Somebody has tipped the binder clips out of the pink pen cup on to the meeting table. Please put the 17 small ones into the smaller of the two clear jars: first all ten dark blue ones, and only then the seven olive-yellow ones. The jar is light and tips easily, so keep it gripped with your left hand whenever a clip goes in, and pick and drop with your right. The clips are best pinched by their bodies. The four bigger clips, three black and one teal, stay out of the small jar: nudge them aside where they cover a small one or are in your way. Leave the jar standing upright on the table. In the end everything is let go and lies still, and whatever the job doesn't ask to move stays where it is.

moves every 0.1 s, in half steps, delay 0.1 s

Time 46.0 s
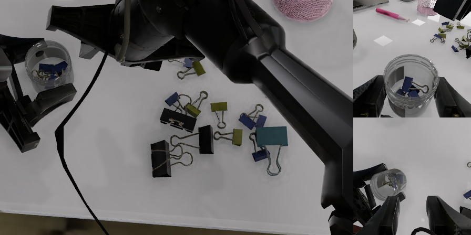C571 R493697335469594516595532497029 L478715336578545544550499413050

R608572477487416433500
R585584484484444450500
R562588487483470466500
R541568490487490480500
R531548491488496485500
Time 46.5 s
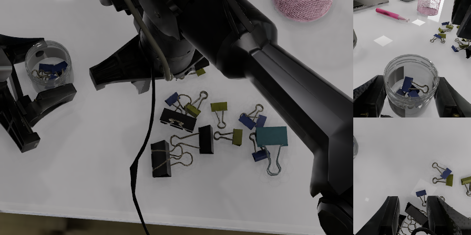C571 R507708331495600505590502543029 L478715336578545544550499413050

R528532494491498488500
R526528492491498488500
R526528492491498488500
R527528491491498488500
R522524490491500488500
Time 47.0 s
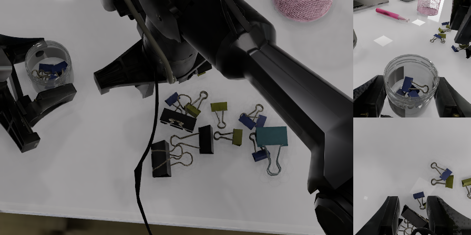C571 R508710332496600504590501544029 L478715336578545544550499413050

R517516492494500491500
R509506494496500495500
R505500496
hold
hold
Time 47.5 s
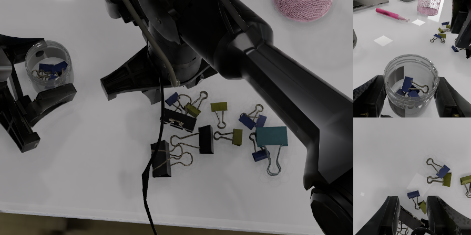C571 R510713331500600502590499544029 L478715336578545544550499413050

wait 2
R501516503
R499534506500496500500
R499540506
R496538507
R496524507
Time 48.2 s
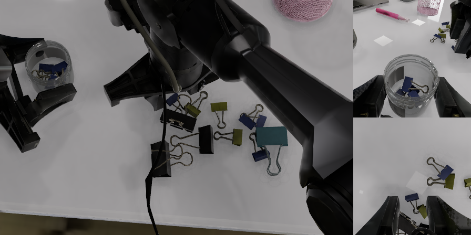C571 R511717330501600500589499545029 L478715336578545544550499413050

R496512507
R497506505
R497504505
R495502504
R495502504
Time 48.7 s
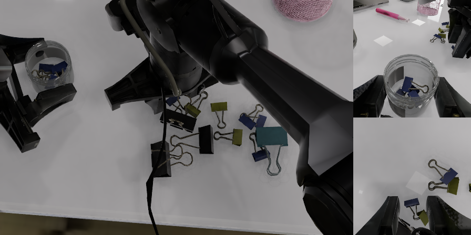C571 R511719330501600500589499545029 L478715336578545544550499413050

R497502505502500501495
R498502503500500500495
R499502502500500500490
R499500502500500500490
R497500501500500500490
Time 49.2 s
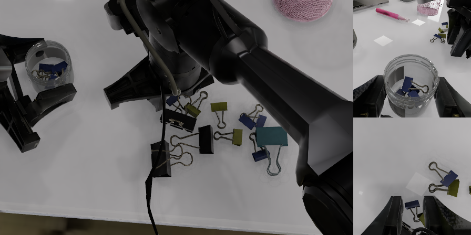C571 R510719331501600501589499545019 L478715336578545544550499413050

R500500500500500500491
R500500500500500500493
R500500500500500500493
R500500500500500500495
R500500500500500500505
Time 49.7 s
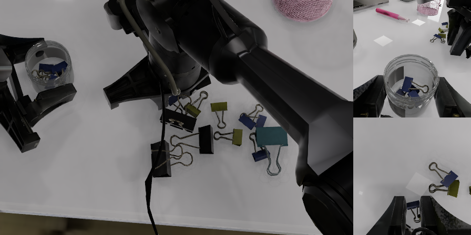C571 R510719331501600501589499545014 L478715336578545544550499413050

R500474500502500501500
R500448500503500502500
R494422494507500504500
R490398489512500507500
R484398481512500507500
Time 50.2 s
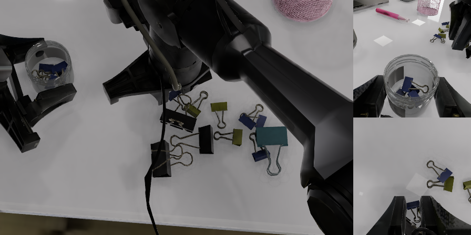C571 R510714331500600503589499545014 L478715336578545544550499413050

R479408473510500506500
R481438477507500504500
R488464485
R493478493
R496484495
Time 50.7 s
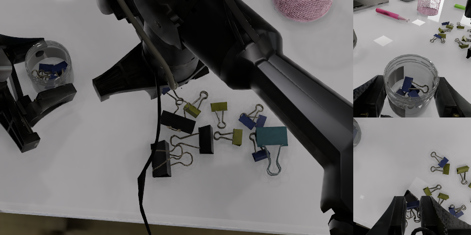C571 R508702328498600507589499546014 L478715336578545544550499413050

R495484497
R497484498
R497486498
R498490499
R498494499
